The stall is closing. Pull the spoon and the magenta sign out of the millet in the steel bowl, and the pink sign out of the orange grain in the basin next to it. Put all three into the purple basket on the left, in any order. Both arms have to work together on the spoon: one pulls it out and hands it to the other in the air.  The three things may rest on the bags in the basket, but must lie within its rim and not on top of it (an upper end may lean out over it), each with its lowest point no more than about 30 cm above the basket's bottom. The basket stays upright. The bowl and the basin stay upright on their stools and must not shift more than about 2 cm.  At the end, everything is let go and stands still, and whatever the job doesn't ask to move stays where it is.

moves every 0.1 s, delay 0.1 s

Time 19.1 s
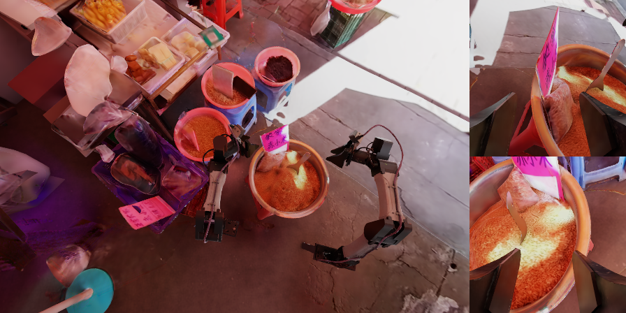C573 R620745327421541545560537571057 L530737341582515555557465425068

L523539515500511495500
L535552520500516494500
L543540519500513495500
L545519517502509495500
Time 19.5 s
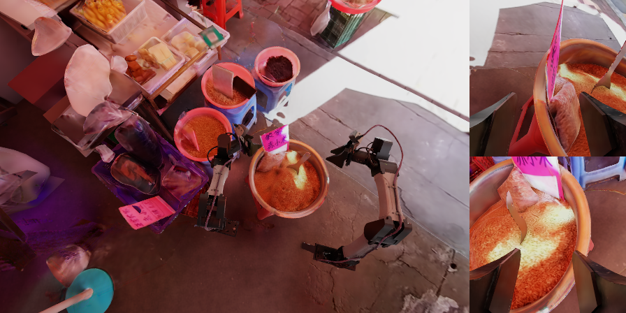C573 R620745327421541545560538571057 L538753346587515546548461422068

L535497514505506496500
L523487517506502496500
L510490518505499498460
L504497515502498498460
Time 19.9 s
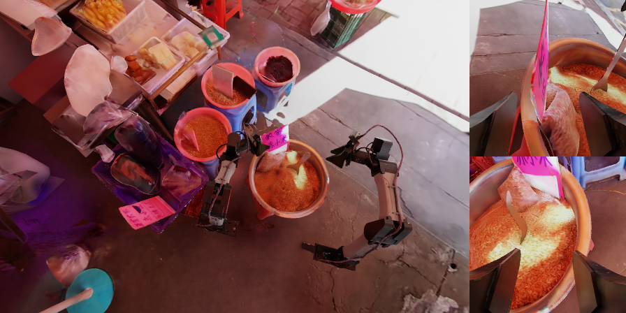C573 R620745327421541545560538571057 L547752347591510541541463417053

L503501513500498499460
L503502512500499499471
L503503511500499499478
L503503511
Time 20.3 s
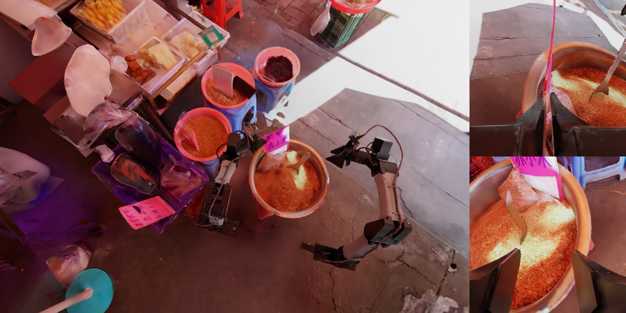C573 R620745327421541545560538571057 L547752348591510541542464417003

L503502509
L503502507
L502503505
L500494507
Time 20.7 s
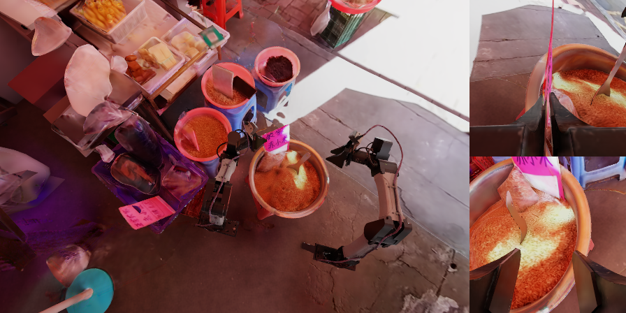C573 R620745327421541545560538571057 L547752349591508541541463416003

L497485509
L494474511
L490464513
L485454515
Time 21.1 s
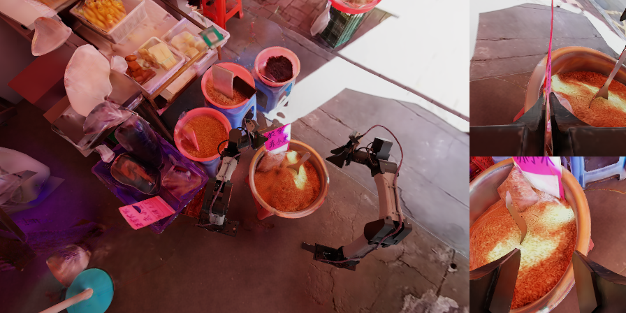C573 R620745327421541545560538571057 L549750351591511539540461417003

L482445516502497499499
L478444515502497499499
L476447513502497500499
L476449512502497501499
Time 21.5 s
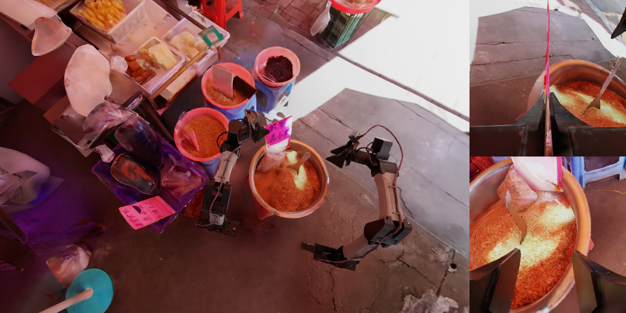C573 R620745327421541545560538571057 L548736356592509539540460417002

L476450511502498501499
L478457508
L480467505
L486489499496500502499
